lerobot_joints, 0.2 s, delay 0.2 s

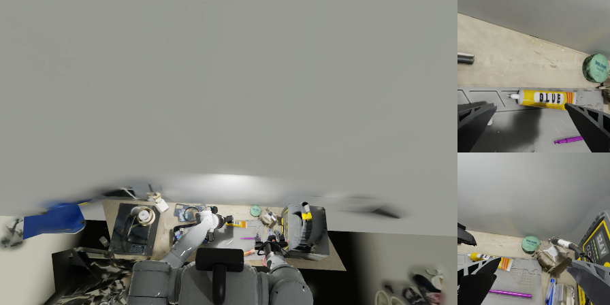R joints -149 -77 92 -131 9 16 -1, 258 -207 221, 81 10 -58, 14 -99 1, 79. L joints 89 -76 -55 -89 -77 39 45, 344 6 76, 28 -34 -90, 12 -91 39, 79. Camera -27 -20 1485, 50 1 -87, 4 -100 1
{"right_j1.pos": -148.5, "right_j2.pos": -76.7, "right_j3.pos": 92.5, "right_j4.pos": -131.0, "right_j5.pos": 9.0, "right_j6.pos": 15.8, "right_j7.pos": -1.3, "right_grip.pos": 100, "left_j1.pos": 88.7, "left_j2.pos": -76.1, "left_j3.pos": -54.9, "left_j4.pos": -88.5, "left_j5.pos": -77.0, "left_j6.pos": 38.9, "left_j7.pos": 44.5, "left_grip.pos": 100}

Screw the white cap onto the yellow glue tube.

{"right_j1.pos": -148.5, "right_j2.pos": -76.7, "right_j3.pos": 92.5, "right_j4.pos": -131.0, "right_j5.pos": 9.0, "right_j6.pos": 15.8, "right_j7.pos": -1.3, "right_grip.pos": 100, "left_j1.pos": 75.4, "left_j2.pos": -75.7, "left_j3.pos": -40.5, "left_j4.pos": -80.2, "left_j5.pos": -92.0, "left_j6.pos": 46.3, "left_j7.pos": 62.2, "left_grip.pos": 100}
